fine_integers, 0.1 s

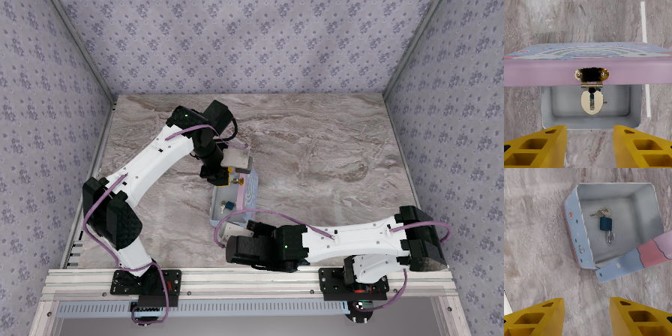R 98 5 156, 54 32 -78, 84 -31 45, 31. L 253 64 209, -5 -33 -94, -99 11 1, 32. Camera -160 -1 958, 50 -1 -86, -1 -100 0
9808,469,15584,22581,17941,10086,3080,25290,6377,20855,19150,-21352,3121,3180

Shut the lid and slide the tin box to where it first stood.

10937,64,16797,22609,17297,11788,2964,25286,6378,20855,19133,-21356,3144,3226
